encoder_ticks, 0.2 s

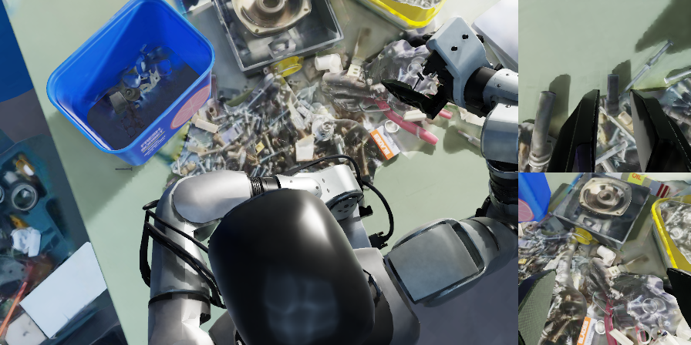R joints -9 -45 -48 -39 7 82 76, 241 -274 203, 74 33 -59, 37 -93 -5, 82. L joints -93 -5 -100 6 -1 14 -69, 96 -107 33, -19 2 -98, 7 100 0, 21. Camera 38 43 1016, 18 -9 -98, -42 -91 0
1941,1535,1499,1602,2128,2975,2913,82,993,1991,916,2121,2031,2205,1267,21

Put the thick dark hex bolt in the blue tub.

1941,1535,1499,1602,2128,2975,2913,82,1014,1975,885,2135,2049,2219,1291,20
